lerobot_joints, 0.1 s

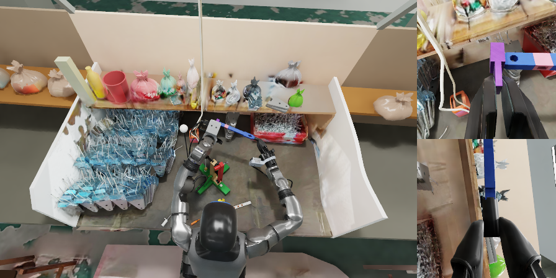R joints -70 -71 57 16 -5 -9 -19, 444 -170 267, 86 45 24, -22 -12 97, 15. L joints -110 29 -37 46 -59 57 15, 480 42 304, 92 -20 -34, -27 -95 -18, 6. Camera -134 31 1120, 56 4 -83, 7 -100 1
{"right_j1.pos": -70.4, "right_j2.pos": -71.1, "right_j3.pos": 57.2, "right_j4.pos": 16.2, "right_j5.pos": -5.4, "right_j6.pos": -9.3, "right_j7.pos": -19.0, "right_grip.pos": 18, "left_j1.pos": -109.6, "left_j2.pos": 29.2, "left_j3.pos": -36.6, "left_j4.pos": 46.3, "left_j5.pos": -58.8, "left_j6.pos": 57.1, "left_j7.pos": 15.0, "left_grip.pos": 7}

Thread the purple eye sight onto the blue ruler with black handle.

{"right_j1.pos": -70.4, "right_j2.pos": -71.1, "right_j3.pos": 57.2, "right_j4.pos": 16.2, "right_j5.pos": -5.4, "right_j6.pos": -9.3, "right_j7.pos": -19.0, "right_grip.pos": 0, "left_j1.pos": -109.3, "left_j2.pos": 29.1, "left_j3.pos": -36.5, "left_j4.pos": 45.9, "left_j5.pos": -58.9, "left_j6.pos": 57.2, "left_j7.pos": 15.2, "left_grip.pos": 0}
